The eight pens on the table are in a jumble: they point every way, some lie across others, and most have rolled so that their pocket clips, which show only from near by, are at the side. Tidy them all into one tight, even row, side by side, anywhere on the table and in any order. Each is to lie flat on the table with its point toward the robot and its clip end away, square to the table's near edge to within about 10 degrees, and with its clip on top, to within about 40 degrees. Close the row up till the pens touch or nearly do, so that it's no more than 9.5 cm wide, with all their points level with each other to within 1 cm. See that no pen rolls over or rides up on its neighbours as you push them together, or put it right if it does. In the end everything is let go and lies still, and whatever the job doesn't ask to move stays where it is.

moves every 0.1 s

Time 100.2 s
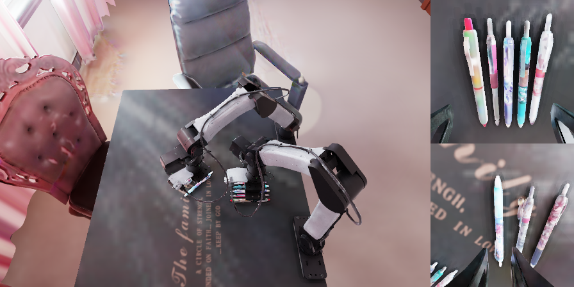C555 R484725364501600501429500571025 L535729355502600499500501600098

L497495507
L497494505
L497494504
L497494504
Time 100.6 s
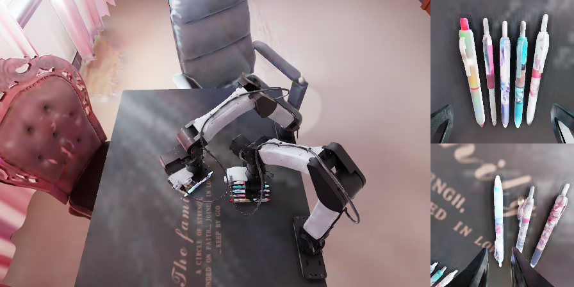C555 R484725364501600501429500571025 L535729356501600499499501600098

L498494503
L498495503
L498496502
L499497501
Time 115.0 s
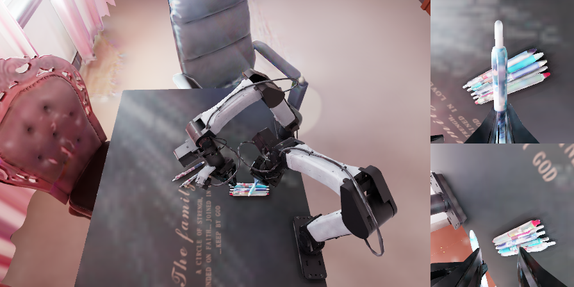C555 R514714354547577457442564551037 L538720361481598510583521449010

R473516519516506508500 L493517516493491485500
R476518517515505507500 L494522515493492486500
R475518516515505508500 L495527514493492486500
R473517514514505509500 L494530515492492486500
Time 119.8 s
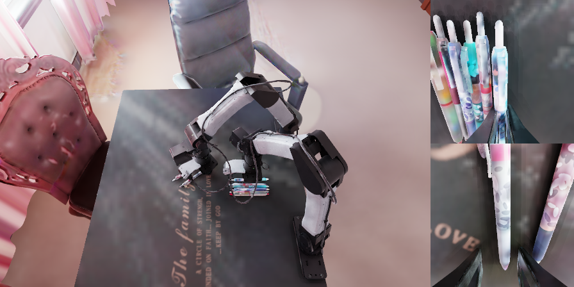C555 R492737380508600504439502579037 L535736368503600498498502600010

R487487495495499509500 L497499504
R491488497497499507500 L497500504
R495488499498499505500 L498504503
R497489500498499504500 L498507503
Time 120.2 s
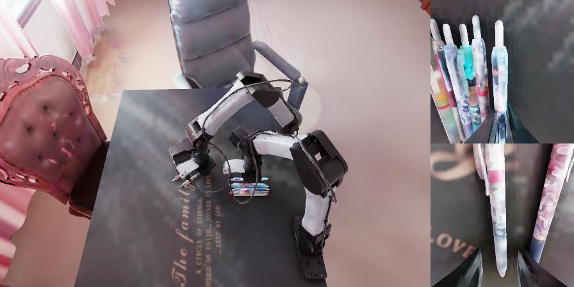C555 R490737379504600502439501579037 L534736368502600500498500600010

R498495500498499504500 L499508502
R498503500498499503500 L499507502
R498506500 L499504502
R498506500 L499502502
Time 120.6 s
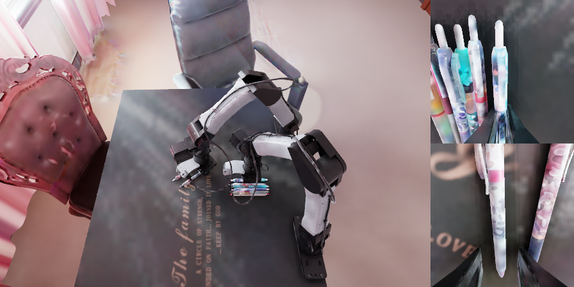C555 R490737380502600501438500579037 L534738368501600500498500600010

R498504499
R500504500
R501503500 L500501500500501500506
R501503500 L500501500500501500506
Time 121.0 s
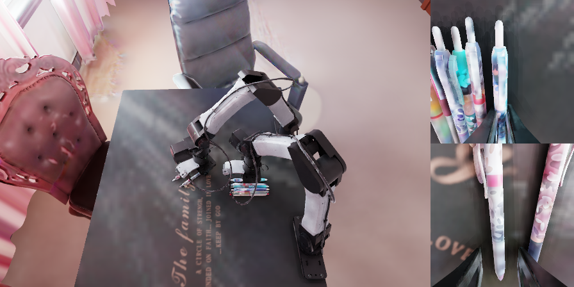C555 R489737379501600500438500579037 L534738369501600500499500600013

R501503500 L500501500500500500505
R501503500
R501503500
R501503500
R501502501 L500498500
R501502501 L500496501
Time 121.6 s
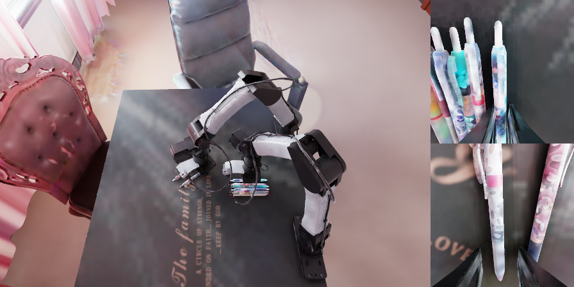C555 R489738379501600500438500579037 L534738369501600500499500600015

R501502501501500499469 L499486501
R501502500501500499469 L498476502
R501502500501500499485 L498465502
R501502500 L497458504
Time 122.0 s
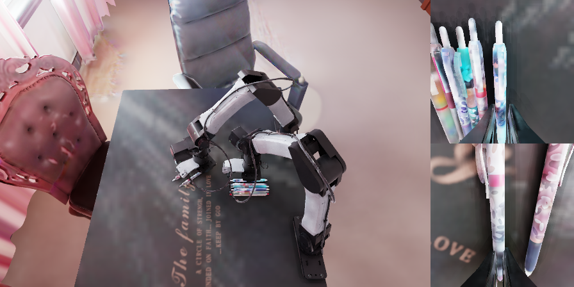C555 R489738380501600500438500579010 L534735369502600499499501600015

R501492500 L494460489506498503521
R501482499 L491465473510497504521
R501480499 L493474472510497504511
R499474498 L492479471513497504500
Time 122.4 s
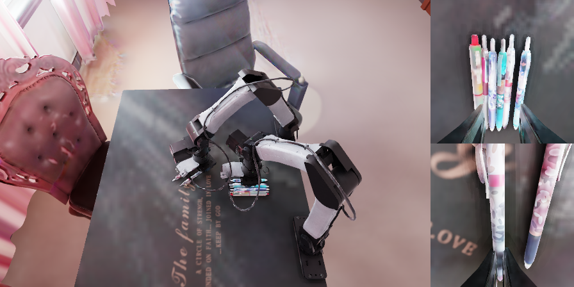C555 R490736380503600501438501579009 L530727360498600505493495600036

R499469498 L490481475517498506500
R498467498 L490482477518499506500
R504467495494501501500 L484478478521497509500
R511467493490503500500 L481477482524498510500
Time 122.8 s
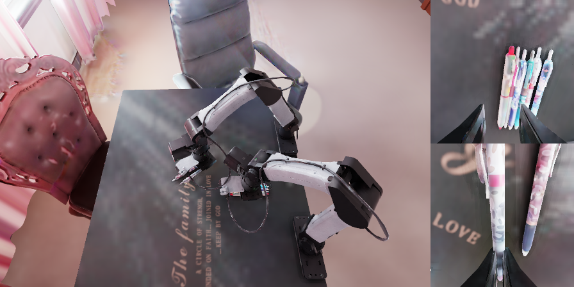C555 R490731380505600501438502579009 L528724348493598518487481597036

R519467489484505498500 L480479486526498511500
R526470488480507496500 L479479492527498512500
R530476486478508495500 L478480505528499513500
R530481483476508494500 L477480513528499514500
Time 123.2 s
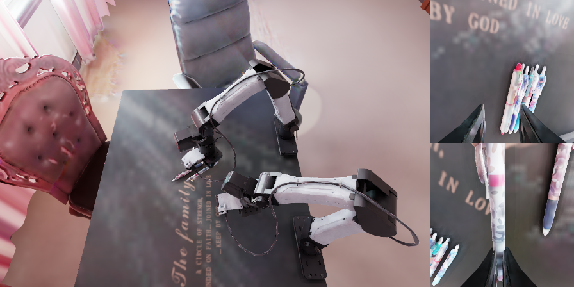C555 R499726378510598485443518580009 L523722341484591537480460589036

R527484480475508495500 L474481523528499515500
R523484478474508496500 L472480530527498515500
R520485478475508497500 L470479537526498515500
R517484478476508498500 L470479538524497514500
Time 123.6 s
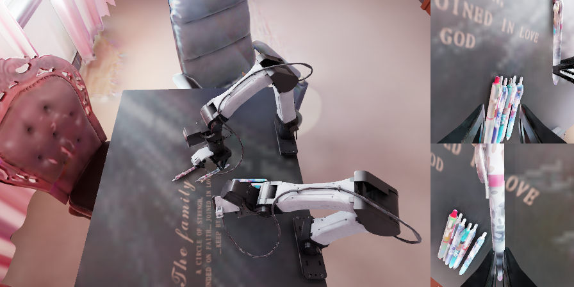C555 R508726375517592466452538579010 L518722346474580554480441579036

R512484480479507499500 L472481536522497512500
R508484482481506500500 L477483533518498510500
R505484484484505501500 L481482531516499509500
R503484487486504502500 L484482527513499509500
